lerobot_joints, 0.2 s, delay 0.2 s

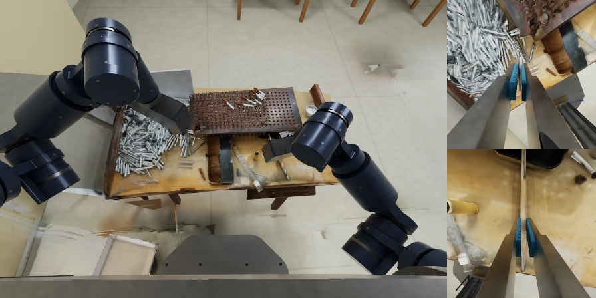R joints 129 -103 45 90 13 -113 -143, 478 -184 20, 24 7 -97, 27 -96 0, 8. L joints -138 -97 150 -97 -37 114 -45, 502 143 132, 15 -9 -98, -51 -86 1, 5. Torso joints 529. Base. Head 0 60. Camera 156 1 629, 50 0 -87, 0 -100 0
{"right_j1.pos": 128.7, "right_j2.pos": -103.0, "right_j3.pos": 44.7, "right_j4.pos": 89.7, "right_j5.pos": 12.8, "right_j6.pos": -112.8, "right_j7.pos": -143.3, "right_grip.pos": 8, "left_j1.pos": -138.3, "left_j2.pos": -97.2, "left_j3.pos": 150.3, "left_j4.pos": -97.0, "left_j5.pos": -37.3, "left_j6.pos": 114.2, "left_j7.pos": -45.0, "left_grip.pos": 6, "t1.pos": 529.1, "forward.pos": 0.0, "left.pos": 0.0, "turn_left.pos": 0.0, "pan.pos": 0.0, "tilt.pos": 60.0}

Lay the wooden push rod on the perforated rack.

{"right_j1.pos": 128.7, "right_j2.pos": -103.0, "right_j3.pos": 44.7, "right_j4.pos": 89.7, "right_j5.pos": 12.8, "right_j6.pos": -112.8, "right_j7.pos": -143.3, "right_grip.pos": 0, "left_j1.pos": -143.8, "left_j2.pos": -109.7, "left_j3.pos": 147.9, "left_j4.pos": -69.6, "left_j5.pos": -29.7, "left_j6.pos": 99.8, "left_j7.pos": -32.8, "left_grip.pos": 0, "t1.pos": 529.1, "forward.pos": -0.1, "left.pos": 0.1, "turn_left.pos": 0.0, "pan.pos": 0.0, "tilt.pos": 60.0}
